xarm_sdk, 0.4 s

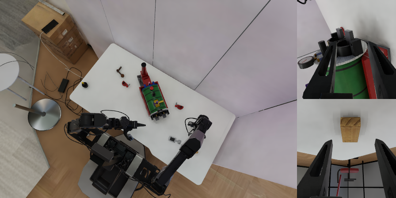R 366 -425 61, -36 -32 -88, 67 -75 0, 51. L 259 -51 118, 48 -74 -47, -18 44 -88, 39. Camera 165 -159 1323, 22 14 -97, 53 -85 0
right.set_servo_cartesian([366.4, -425.3, 61.0, -179.8, 28.5, 41.9])
right.set_gripper_position(445)
left.set_servo_cartesian([258.6, -50.6, 118.2, -118.0, 4.4, -149.8])
left.set_gripper_position(339)

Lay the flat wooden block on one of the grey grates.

right.set_servo_cartesian([351.9, -434.4, 35.8, -179.7, 28.8, 41.8])
right.set_gripper_position(452)
left.set_servo_cartesian([258.8, -50.5, 118.1, -118.0, 4.4, -149.8])
left.set_gripper_position(348)
